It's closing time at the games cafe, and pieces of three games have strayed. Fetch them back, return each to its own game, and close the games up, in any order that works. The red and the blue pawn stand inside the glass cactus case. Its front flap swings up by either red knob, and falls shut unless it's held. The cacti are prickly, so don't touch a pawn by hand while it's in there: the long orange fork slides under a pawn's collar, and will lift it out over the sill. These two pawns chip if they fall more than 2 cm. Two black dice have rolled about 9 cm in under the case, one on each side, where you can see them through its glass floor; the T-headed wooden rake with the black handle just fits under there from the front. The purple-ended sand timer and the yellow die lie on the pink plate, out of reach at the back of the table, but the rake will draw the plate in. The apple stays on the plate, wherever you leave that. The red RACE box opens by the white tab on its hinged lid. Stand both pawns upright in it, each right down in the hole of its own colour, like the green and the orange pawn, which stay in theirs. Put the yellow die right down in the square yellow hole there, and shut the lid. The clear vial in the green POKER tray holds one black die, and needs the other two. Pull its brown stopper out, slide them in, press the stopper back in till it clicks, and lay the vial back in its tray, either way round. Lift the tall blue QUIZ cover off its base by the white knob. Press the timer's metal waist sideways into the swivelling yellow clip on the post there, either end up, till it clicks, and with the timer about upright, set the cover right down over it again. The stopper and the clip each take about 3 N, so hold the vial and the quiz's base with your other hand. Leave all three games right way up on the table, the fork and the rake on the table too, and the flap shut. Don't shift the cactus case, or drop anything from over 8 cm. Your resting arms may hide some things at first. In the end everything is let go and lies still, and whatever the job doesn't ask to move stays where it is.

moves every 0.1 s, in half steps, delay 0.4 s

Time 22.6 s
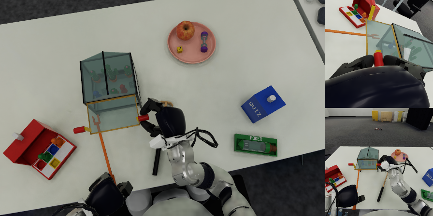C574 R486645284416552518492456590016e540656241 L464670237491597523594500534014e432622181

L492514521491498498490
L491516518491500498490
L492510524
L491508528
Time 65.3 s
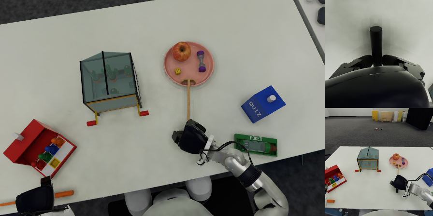C574 R523686279502589546400501504016e574653228 L413672229477597498486499599034e454659177

R526498427496488502490
R528498429496486502490
R529498427496486502490
R531498428494488501490
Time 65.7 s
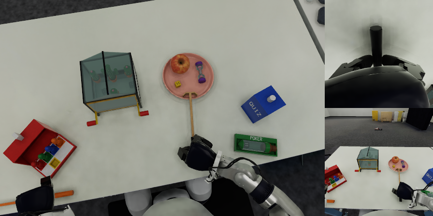C574 R527686266499590543400501497016e581649219 L413672229477597497486499599034e454659177

R531498428496488499490
R530498435497488500490
R531500438497488500490
R529500444497490500490
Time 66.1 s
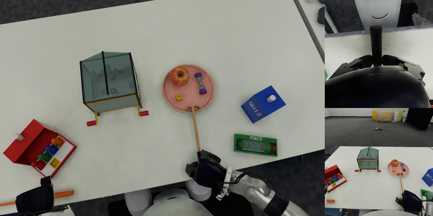C574 R533686253496592540401500489016e587642211 L413672229477597497486499599034e454659177

R528500446497490500490
R528502446496490499490
R529502444494490501490
R520502460494494501490
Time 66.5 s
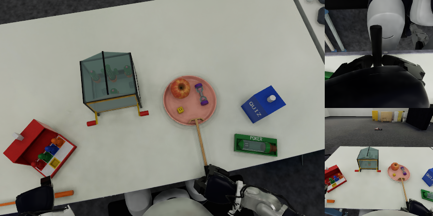C574 R538685242493592538402500483016e590632205 L413672229477597497486499599034e454659177

R509498484
R503494500
R502480497
R502468491494502498490
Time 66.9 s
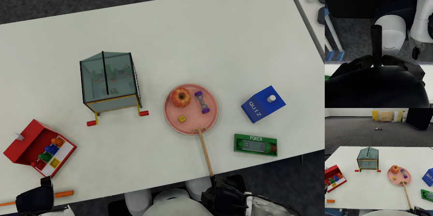C574 R543685234490593536403499477016e591625204 L413672229477597497486499599034e454659177

R502462491
R498456499
R498470503
R501486506502508504490
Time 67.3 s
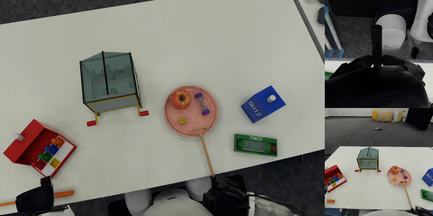C574 R543682234491593536403500475016e591620207 L413672229477597497486499599034e454659177

R506500499500510503490
R506506489496504499490
R507506488494502498490
R507506488494500498490
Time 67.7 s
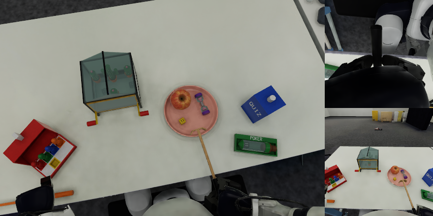C574 R543675234491593535404500474016e586609221 L413672229477597497486499599034e454659177

R506506489
R504504495
R504504498
hold
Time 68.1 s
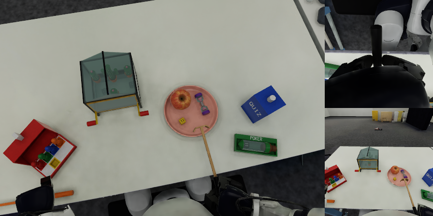C574 R543675234491593536403500476016e587609221 L413672229477597497486499599034e454659177

hold
hold
hold
Re501500498
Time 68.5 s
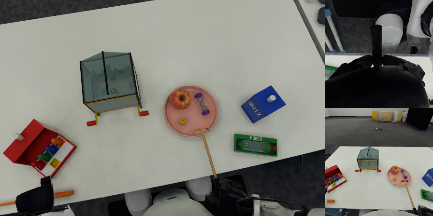C574 R544676233491593535403499477016e587609221 L413672229477597497486499599034e454659177

R501502506500502497490e502500494
R502502511e504502491
R503504520499504494490e506504485
R503506522498506493490e509506482
R503506522496506492490e508510479
R500502527498504493490e508512479
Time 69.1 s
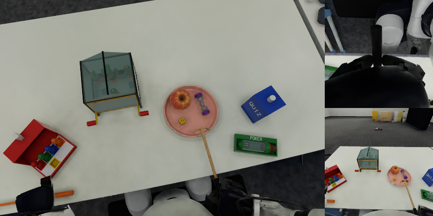C574 R544676234491593535403500477016e587609220 L413672229477597497486499599034e454659177

R495500526494504495490e509518477
R495500521489502494490e509524477
R488490526492498497490e509528482
R481482529496494499490e507530488
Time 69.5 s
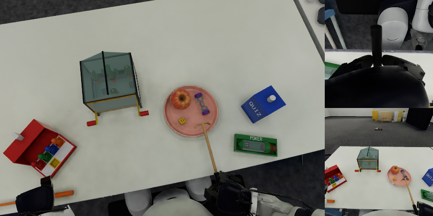C574 R544676239495593536402503480016e588610217 L413672229477597497486499599034e454659177

R478480523496492502490e506534492
R475476517496488502490e504536495
R476474509494486501490e503538500
R475470507497482500490e499536504
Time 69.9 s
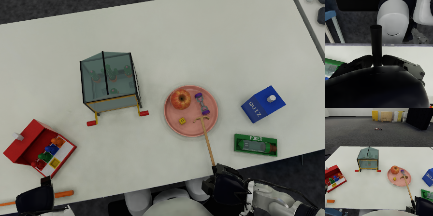C574 R542675243497595532402503480016e590615213 L413672229477597497486499599034e454659177

R476470505499480502490e498534509
R480470503502480501490e497530510
R484472501502482501490e496524512
R488476499503484500490e497520510
